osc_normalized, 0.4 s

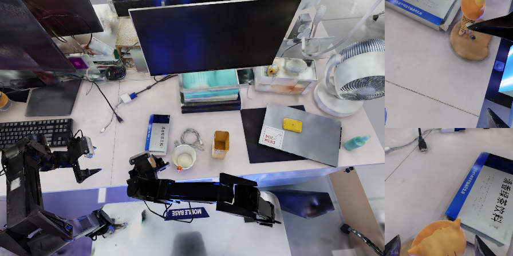R 232 147 86, 83 31 -47, 36 -93 1, 61. L 228 314 156, 22 -58 -79, -93 -36 1, 87. Camera 3 -45 890, 40 -1 -91, -6 -100 -2

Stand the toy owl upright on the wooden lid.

[-0.268, -0.096, 0.223, 0.000, 0.000, 0.000, -0.42, 0.000, 0.000, 0.000, 0.000, 0.000, 0.000, -1.00]
